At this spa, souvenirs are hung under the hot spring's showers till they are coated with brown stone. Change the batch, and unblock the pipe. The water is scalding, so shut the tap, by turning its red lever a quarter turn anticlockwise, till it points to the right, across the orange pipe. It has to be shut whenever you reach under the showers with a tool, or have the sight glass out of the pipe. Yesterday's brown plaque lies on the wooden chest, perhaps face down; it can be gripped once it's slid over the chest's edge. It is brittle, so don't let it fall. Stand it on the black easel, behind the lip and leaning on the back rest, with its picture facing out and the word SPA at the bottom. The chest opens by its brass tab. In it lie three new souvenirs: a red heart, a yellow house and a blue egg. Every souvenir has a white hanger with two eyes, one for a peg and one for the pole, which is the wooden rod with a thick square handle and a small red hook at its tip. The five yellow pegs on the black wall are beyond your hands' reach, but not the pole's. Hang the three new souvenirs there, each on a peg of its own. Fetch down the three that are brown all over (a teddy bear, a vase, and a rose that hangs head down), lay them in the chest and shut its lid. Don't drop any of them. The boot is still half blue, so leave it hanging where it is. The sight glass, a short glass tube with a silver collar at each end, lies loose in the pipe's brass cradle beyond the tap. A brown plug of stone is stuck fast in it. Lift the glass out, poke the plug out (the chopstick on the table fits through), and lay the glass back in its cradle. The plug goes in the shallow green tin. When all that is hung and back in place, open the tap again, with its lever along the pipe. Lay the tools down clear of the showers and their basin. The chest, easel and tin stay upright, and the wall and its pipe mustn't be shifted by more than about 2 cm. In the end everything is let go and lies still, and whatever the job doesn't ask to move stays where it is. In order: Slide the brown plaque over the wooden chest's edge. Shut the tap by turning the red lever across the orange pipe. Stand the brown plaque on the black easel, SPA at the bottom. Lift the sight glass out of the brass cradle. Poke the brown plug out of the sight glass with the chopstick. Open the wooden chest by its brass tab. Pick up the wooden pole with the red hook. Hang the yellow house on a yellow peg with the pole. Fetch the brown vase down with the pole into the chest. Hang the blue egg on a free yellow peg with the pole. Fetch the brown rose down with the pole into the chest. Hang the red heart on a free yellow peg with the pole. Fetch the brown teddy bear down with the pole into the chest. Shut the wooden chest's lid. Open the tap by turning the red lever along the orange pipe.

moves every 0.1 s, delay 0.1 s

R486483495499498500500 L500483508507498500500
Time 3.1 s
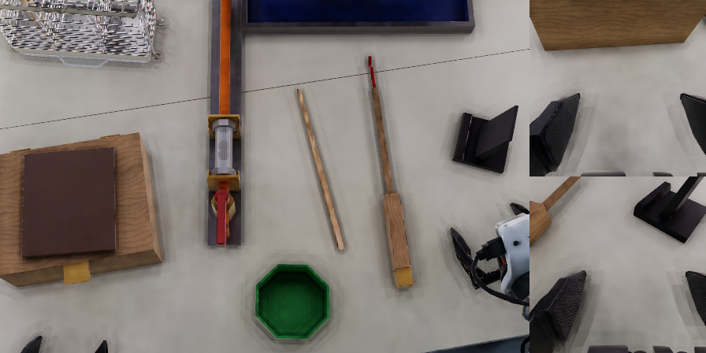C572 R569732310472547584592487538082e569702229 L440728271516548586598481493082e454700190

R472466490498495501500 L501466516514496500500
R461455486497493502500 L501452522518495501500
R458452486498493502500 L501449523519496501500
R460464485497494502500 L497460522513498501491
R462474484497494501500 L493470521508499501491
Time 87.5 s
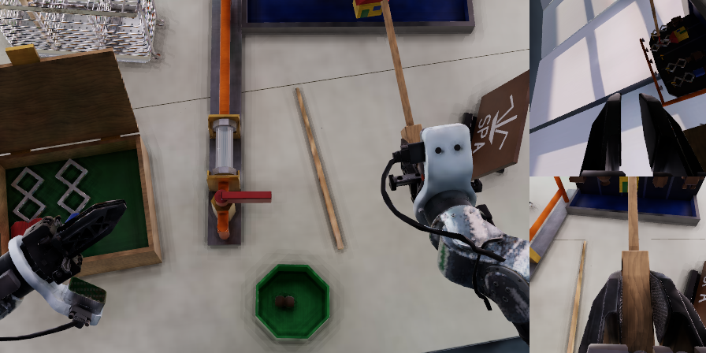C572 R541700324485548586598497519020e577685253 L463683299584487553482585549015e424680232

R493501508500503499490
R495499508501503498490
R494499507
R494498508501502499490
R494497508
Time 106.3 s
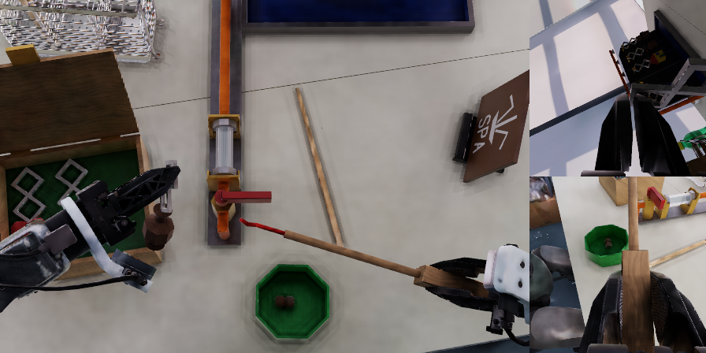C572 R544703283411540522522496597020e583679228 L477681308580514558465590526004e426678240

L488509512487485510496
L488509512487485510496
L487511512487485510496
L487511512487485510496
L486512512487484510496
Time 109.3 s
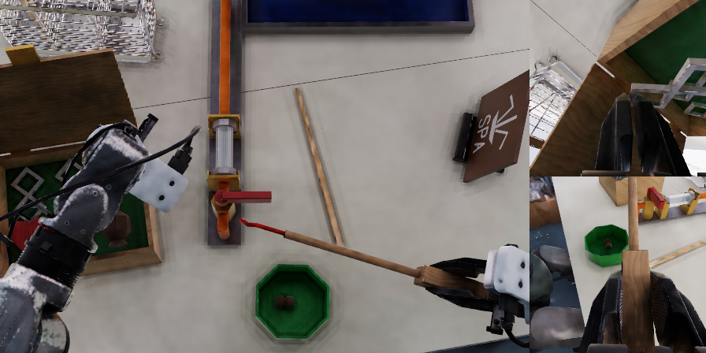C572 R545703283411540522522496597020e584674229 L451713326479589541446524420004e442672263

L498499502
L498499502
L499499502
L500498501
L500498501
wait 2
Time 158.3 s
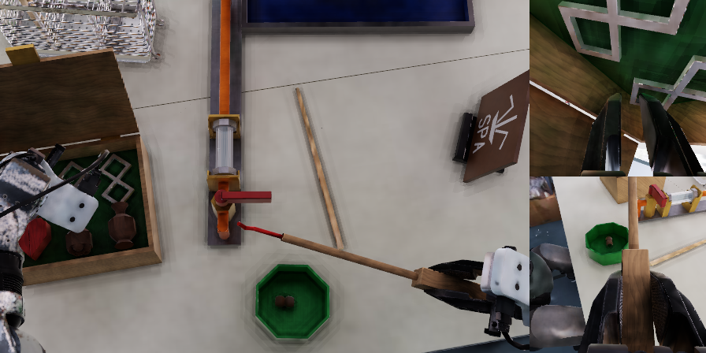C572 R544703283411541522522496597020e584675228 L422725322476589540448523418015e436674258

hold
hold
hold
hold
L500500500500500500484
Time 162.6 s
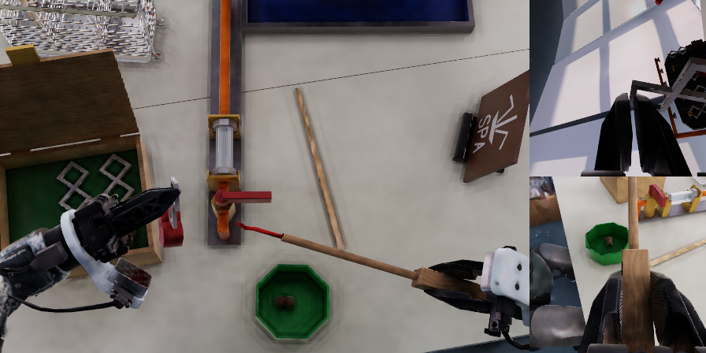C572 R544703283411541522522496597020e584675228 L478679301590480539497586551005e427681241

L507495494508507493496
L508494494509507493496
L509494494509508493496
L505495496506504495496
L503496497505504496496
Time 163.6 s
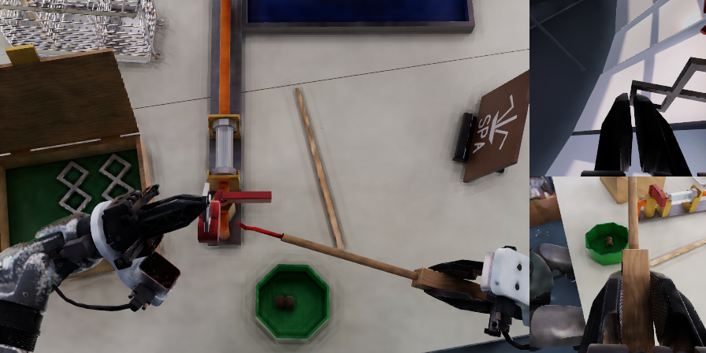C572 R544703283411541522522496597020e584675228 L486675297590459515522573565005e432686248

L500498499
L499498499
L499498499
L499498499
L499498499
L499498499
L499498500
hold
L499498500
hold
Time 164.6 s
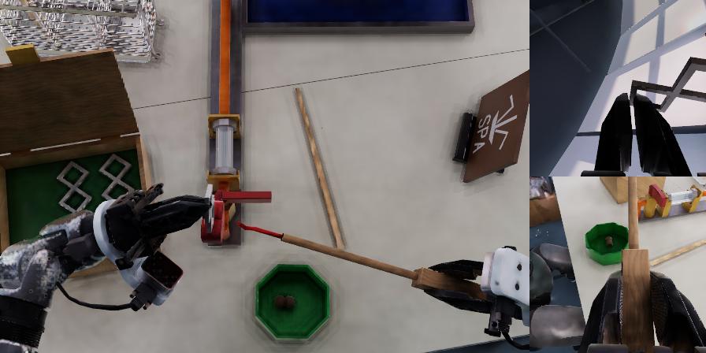C572 R544703283411541522522496597020e584675228 L486675296590457513525571566005e433686249

hold
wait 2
R492497502
R483495503
R478493503500499501490
R479493503
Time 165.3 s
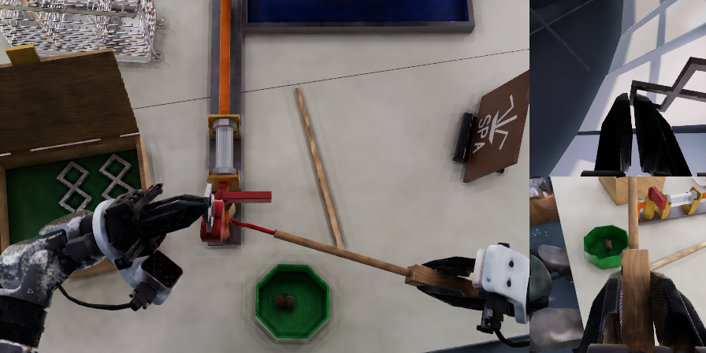C572 R541702284412541522522495597020e584674229 L486674296589457513525571566005e433686249

R486495502
R490496501
R492495501
R492494501
R492493501
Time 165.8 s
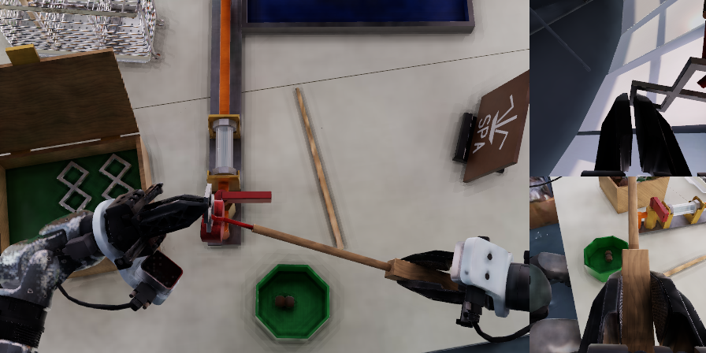C572 R536700285411541521522496598020e584673231 L486674296589457513525571566005e433686249

R494490501
R497488501
R499490501
R499494501
R499497500
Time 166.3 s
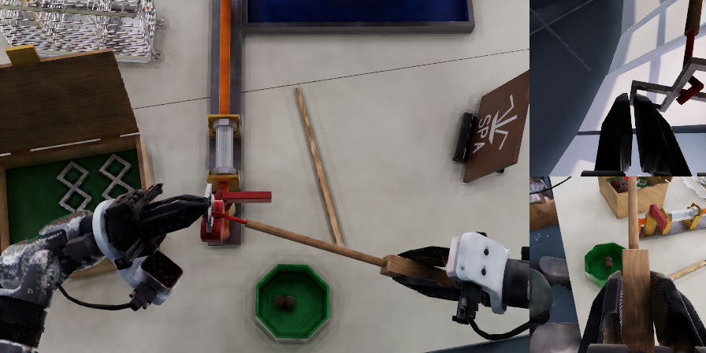C572 R535697285411541522522496597020e585671231 L486674296589457513525571566005e433686249

hold
hold
hold
L500500500500500500514
L500500500500500500512
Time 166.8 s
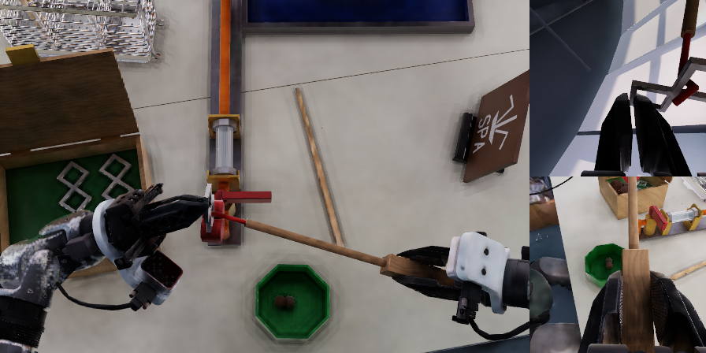C572 R534697285411541522522496598020e585671231 L486674296589457513525571566005e433686249

L490505498500500500509
L481510497
L478513499498495504500
L481513501495492507500
R502501502500501501490 L483509502494490508500
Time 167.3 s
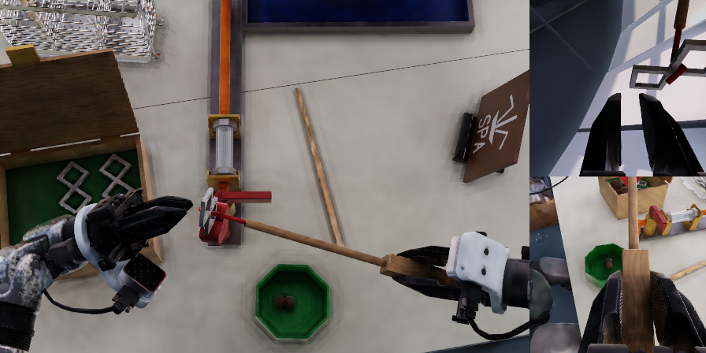C572 R534697285411541522522496598020e585671231 L480677296589458516522572566015e432686247

R504502503500502501490 L485503502494490506500
R509505507500505501490 L486503502493490506500
R514508510500507500490 L486503502494490506500
R520511515500510500490 L485503502494490507500
R523513518500512500490 L485504502494490507500
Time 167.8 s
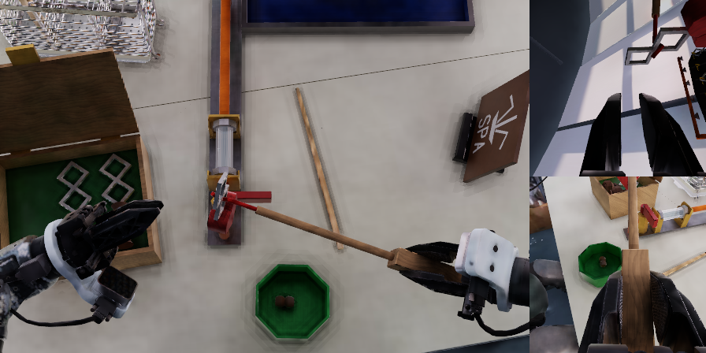C572 R537698288412540527528496596020e584672231 L473680297589470534504580560015e427682239

R525516521500514501490 L484503502494489507500
R526517522500515500490 L484504502494489506500
R525517522500516500490 L483503503494489507500
R524516520500516500490 L483504503494489507500
R521514519500516500490 L489502502496493505500
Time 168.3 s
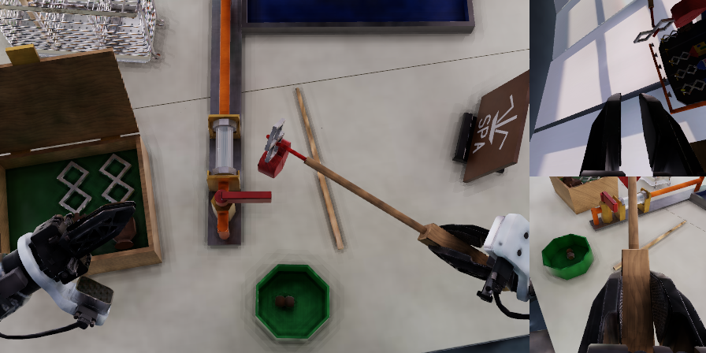C572 R548704296419538545547496588020e584676231 L465682298585484550486585551015e424678233

R519512518499516499490 L495501501499496502500
R515509516499517499490
R513506514498518499490
R508502513498519499490 L498500501
R505497513499519499490 L498500501
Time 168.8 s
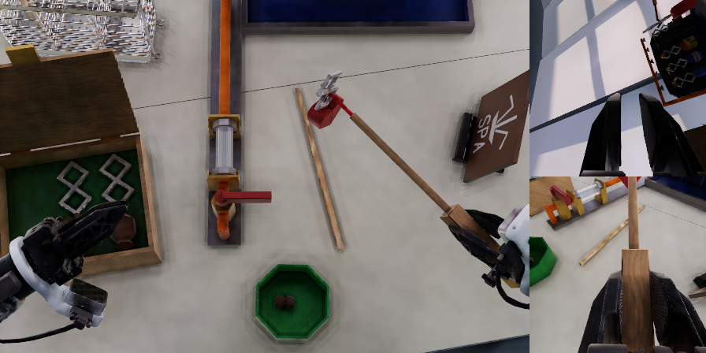C572 R555708303434540564568497573020e583679230 L464682299583487553482585549015e424677231

R501494512498520499490
R499492512498520499490
R496491513497521499490
R495490514497521498490
R493490515497521498490
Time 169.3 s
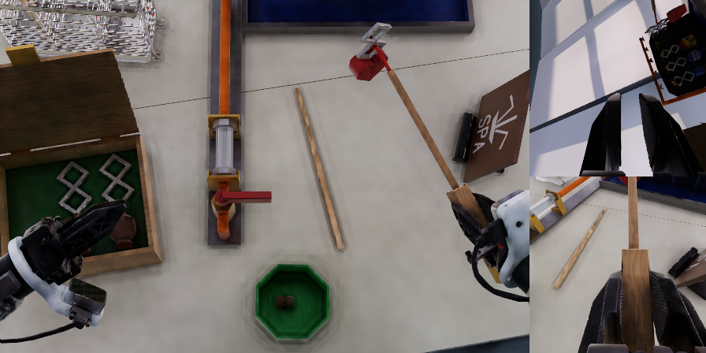C572 R556706308458543579588499548020e584677230 L463682299583487554481585549015e423676231

R492491517497522498490
R491494518496522498490
R491496520494522497490
R491501519494518498490
R492504518495515498490e488513535
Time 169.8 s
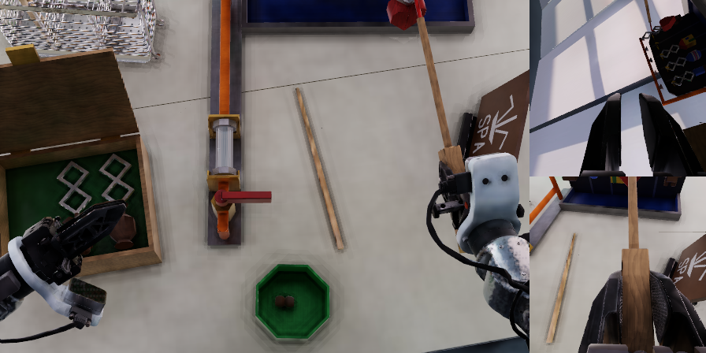C572 R551699319485545588598498518020e583678241 L463682299583487554481585549015e423676231

R496508515495513498490e487516527
R495507512496509498490
R497506510498506497490
R496504509499504498490
R497501509500503498490
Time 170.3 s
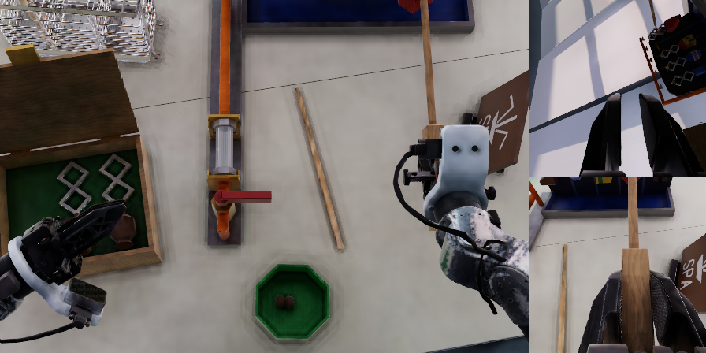C572 R547701325497550586600498504020e578683252 L463682299583487554481585549015e423676231

R497500508500503498490
R497500508
R496499508501502499490
R497498508502502499490e491508508
R498498505e493508506
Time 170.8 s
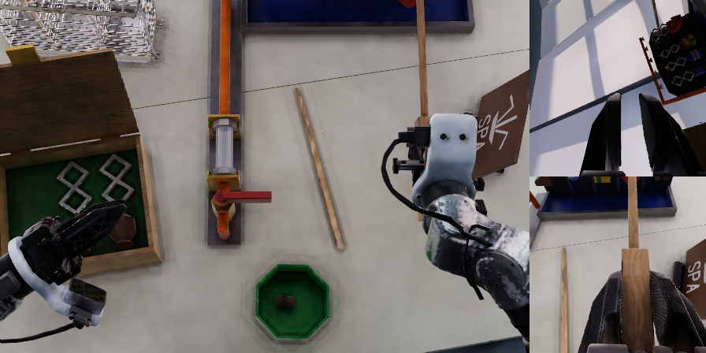C572 R545702327500552586600498501020e576684256 L463682299583487554481585549015e423676231

R501496504502501498490
R503492504503502498490
R501494504
R501494504
R500494503
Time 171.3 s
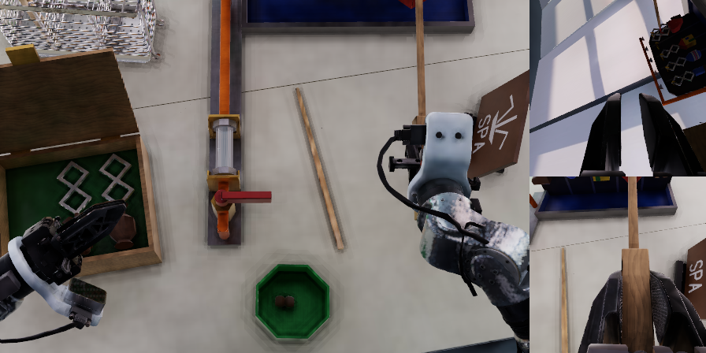C572 R544702328501552585600498500020e574686257 L463682299583487554481585549015e423676231

R501495502
R500497502
R500498501
hold
hold
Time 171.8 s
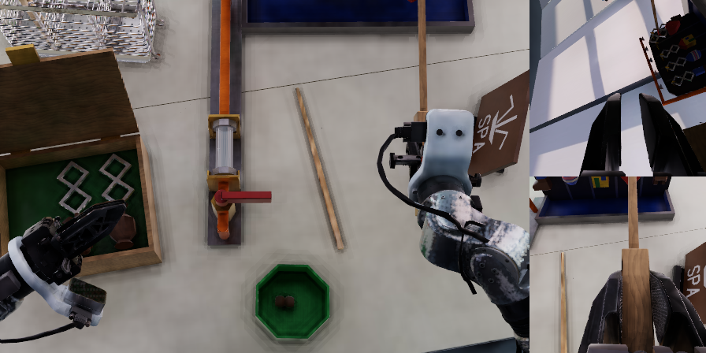C572 R545701329502550586600497500020e574686258 L463682299583487554481585549015e423676231

hold
hold
hold
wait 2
R501499506
R501499512
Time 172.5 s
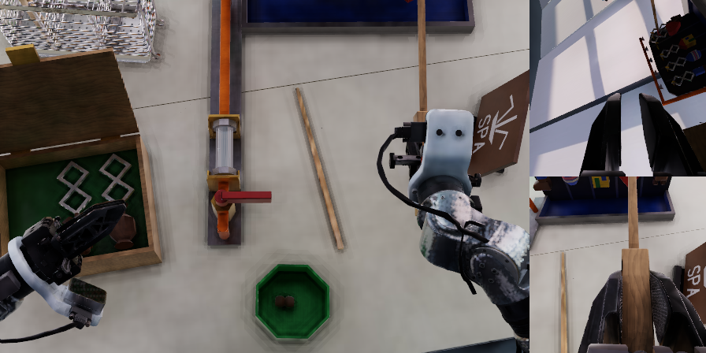C572 R545701329502550587600497500020e574686258 L463682299583487554481585549015e423676231

R501499516
R501501514
R501501513
R501501513
R500503512
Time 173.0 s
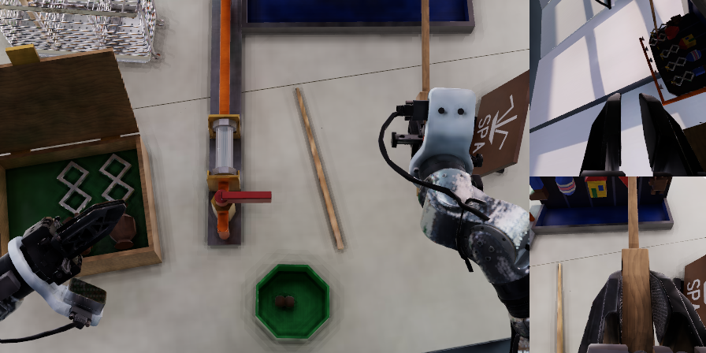C572 R545699335503550587600497499020e572685262 L463682299583487554481585549015e423676231

R500504511
R500506508
R500506506
R500508504
R499509503
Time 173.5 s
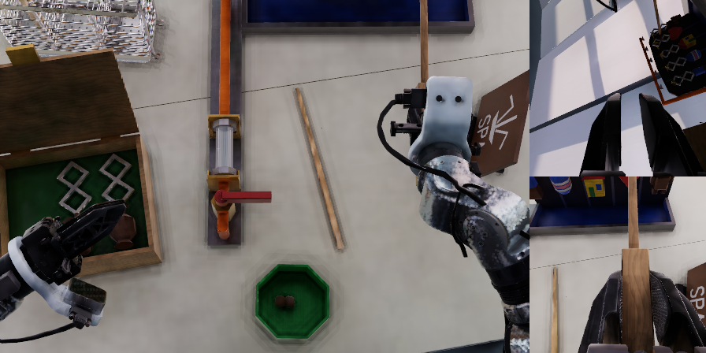C572 R546702338503551586600496499020e570685264 L463682299583487554481585549015e423676231

R499510501
R499512500
R499510499
R499508498
R500507496
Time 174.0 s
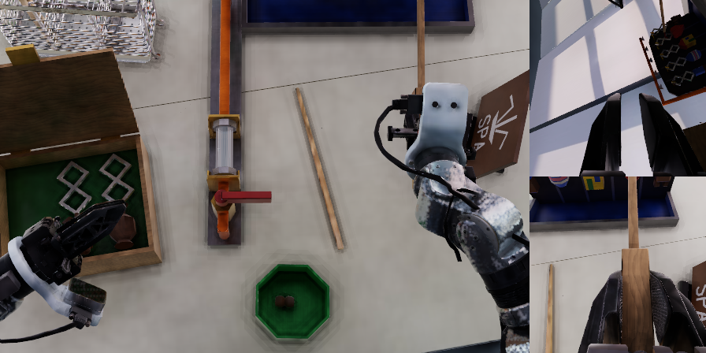C572 R545706339503550586600496499020e570687263 L463682299583487554481585549015e423676231

R498505494
R497505493
R497504492
R498503490
R499502488
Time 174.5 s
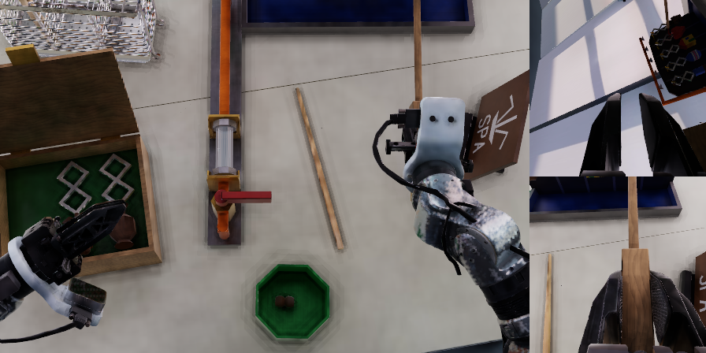C572 R545709335502551586600496499020e571689260 L463682299583487554481585549015e423676231

R499502485
R499501484
R499499489
R504497496501503500490
R509498500500506500490
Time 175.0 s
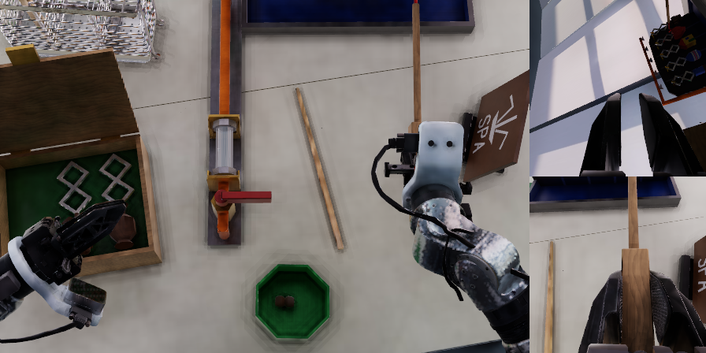C572 R545711330503550586600496499020e573690256 L463682299583487554481585549015e423676231

R509500500500506500490
R508501500499506501490
R508501501499506501490
R508501502499506501490
R508501503500506501490
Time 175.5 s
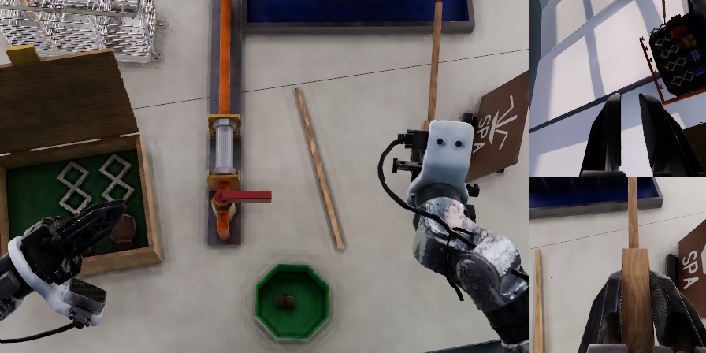C572 R549710330511550586599495490020e573691256 L463682299583487554481585549015e423676231

R507500504500506501490
R505500503500504501490
R502500501
hold
hold
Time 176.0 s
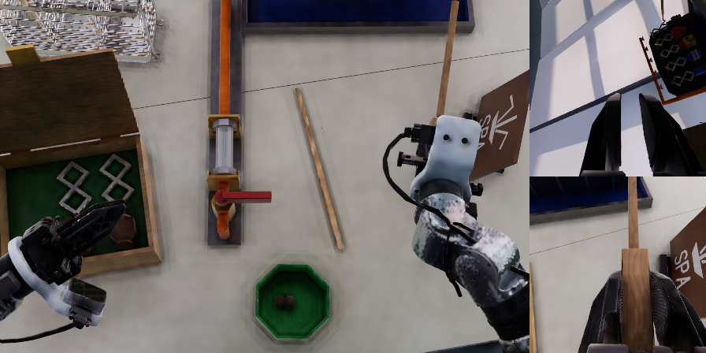C572 R551710331516550585599496484020e572691256 L463682299583487554481585549015e423676231

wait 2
R501501505
R502501511498500500490
R503501514
R502503513
R502502511
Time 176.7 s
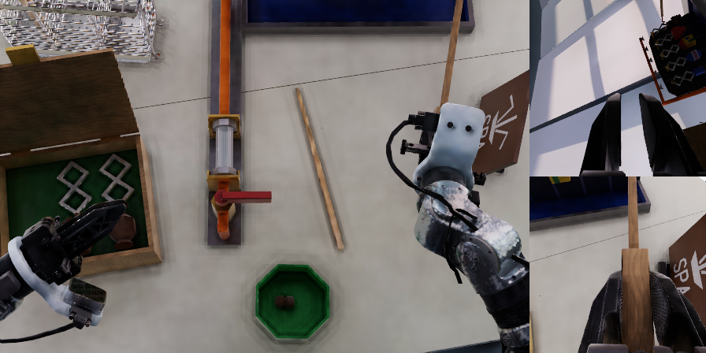C572 R552710334516550585598497483020e571690259 L463682299583487554481585549015e423676231

R502499510
R501497509
R501495509
R501494508
R501495506
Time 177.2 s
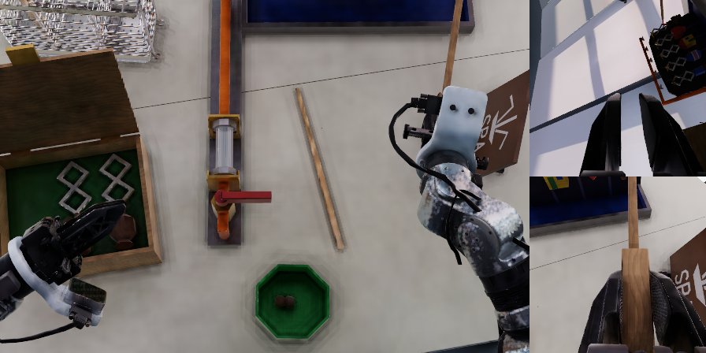C572 R553708339516551584598497483020e570689262 L463682299583487554481585549015e423676231

R501493503
R500490502
R500486500
R500482499
R501486499
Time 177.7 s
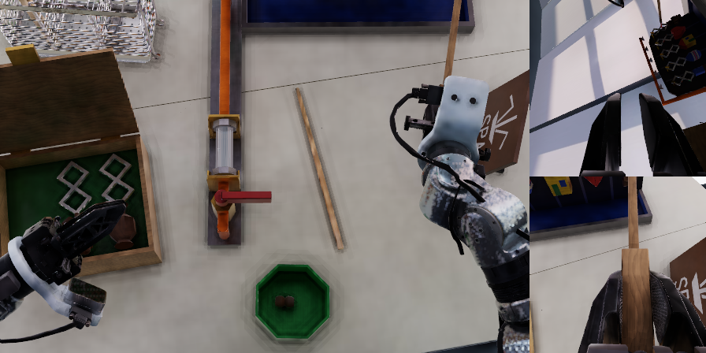C572 R553705340516552584599496484020e569687264 L463682299583487554481585549015e423676231

R500492500
R500496501
R500496501
R500496501
R500496501
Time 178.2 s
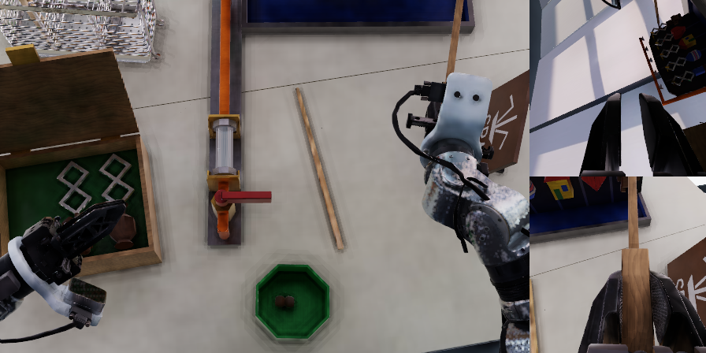C572 R553703339516552584599496484020e570686264 L463682299583487554481585549015e423676231

R500497501
R500498500
hold
hold
hold
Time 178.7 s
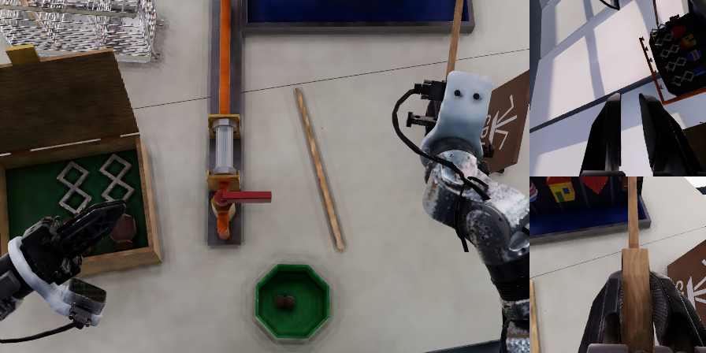C572 R553702340516551584599496484020e570686264 L463682299583487554481585549015e423676231

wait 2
R500498499501500500490
R500496498
R499495497
R499495495
R499497493
